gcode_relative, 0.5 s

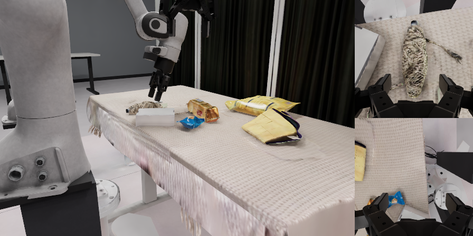R 328 -254 297, -2 1 -100, -100 0 2, 85. L 383 125 64, -35 1 -94, 5 100 0, 72. Camera 6 -824 287, 43 85 -29, 89 -45 0

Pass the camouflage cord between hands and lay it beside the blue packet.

T2 G91 G1 X-9.6 Y0.6 Z-28.7 A0.1 B0.2 C-0.7 S28.3
